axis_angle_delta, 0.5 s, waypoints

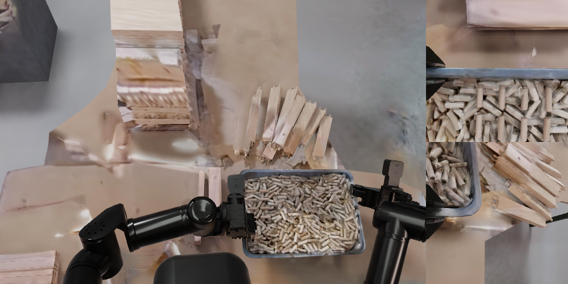R 477 -509 138, 61 20 -76, -4 -96 -28, 11. L 350 -133 134, 3 -18 -98, -3 -98 18, 11. Camera 10 -9 1320, 49 -3 -87, -5 -100 1

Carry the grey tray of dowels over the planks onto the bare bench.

right position: 0.2 0.2 0.3; rotation: -0.68 0.49 0.54 0.4; gripper: 0.0
left position: 0.2 0.1 0.3; rotation: 0.57 -0.81 -0.13 0.1; gripper: 0.0
